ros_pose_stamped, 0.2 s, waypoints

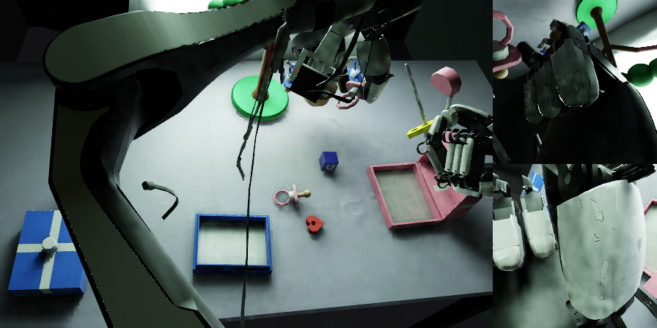R 377 -181 247, 89 44 12, 41 -88 25, 9, tips 16 89 75, 15 53 79, 21 74 13, 40 72 5, 56 71 -7. L 412 -41 265, -16 -70 -70, 79 33 -51, 40, tips 25 -102 79, 27 -36 82, 20 -73 15, 36 -72 4, 53 -71 -8. Camera -5 209 702, 54 -14 -83, -9 -99 11
right_pose: {position: {x: 0.3768, y: -0.1808, z: 0.2471}, orientation: {x: -0.620, y: -0.235, z: -0.745, w: 0.077}}
right_gripper: {position: 0.0091}
right_thumb: {thumb_x: 0.0157, thumb_y: 0.0887, thumb_z: 0.0754}
right_index: {index_x: 0.0154, index_y: 0.0532, index_z: 0.0786}
right_middle: {middle_x: 0.0213, middle_y: 0.0744, middle_z: 0.0130}
right_ring: {ring_x: 0.0395, ring_y: 0.0720, ring_z: 0.0047}
right_little: {little_x: 0.0560, little_y: 0.0711, little_z: -0.0075}
left_pose: {position: {x: 0.4117, y: -0.0411, z: 0.2650}, orientation: {x: 0.441, y: 0.809, z: -0.374, w: 0.104}}
left_gripper: {position: 0.0401}
left_thumb: {thumb_x: 0.0250, thumb_y: -0.1019, thumb_z: 0.0794}
left_index: {index_x: 0.0268, index_y: -0.0355, index_z: 0.0820}
left_middle: {middle_x: 0.0199, middle_y: -0.0731, middle_z: 0.0152}
left_ring: {ring_x: 0.0360, ring_y: -0.0724, ring_z: 0.0039}
left_little: {little_x: 0.0526, little_y: -0.0710, little_z: -0.0075}

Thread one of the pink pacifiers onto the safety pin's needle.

right_pose: {position: {x: 0.3488, y: -0.1602, z: 0.2275}, orientation: {x: -0.633, y: -0.254, z: -0.726, w: 0.090}}
right_gripper: {position: 0.0000}
right_thumb: {thumb_x: 0.0158, thumb_y: 0.0888, thumb_z: 0.0754}
right_index: {index_x: 0.0154, index_y: 0.0529, index_z: 0.0787}
left_pose: {position: {x: 0.4226, y: -0.0042, z: 0.2501}, orientation: {x: 0.397, y: 0.823, z: -0.392, w: 0.102}}
left_gripper: {position: 0.0000}
